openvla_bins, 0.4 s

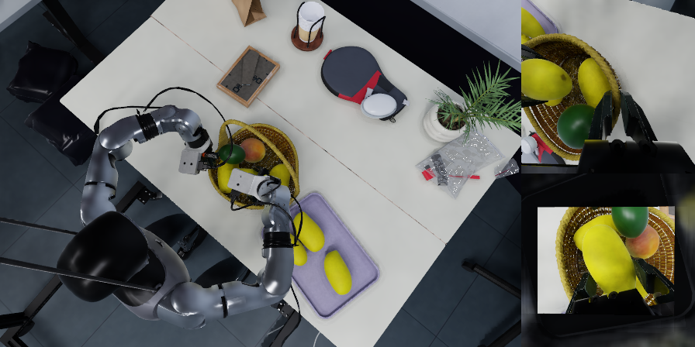R -24 17 1019, -37 -21 91, 33 -94 -9, 56. L -137 -19 1045, 24 61 76, -92 -12 38, 11. Camera 1075, 0 -27 -96

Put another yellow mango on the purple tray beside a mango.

128 128 127 129 128 128 51 128 128 128 128 128 128 0
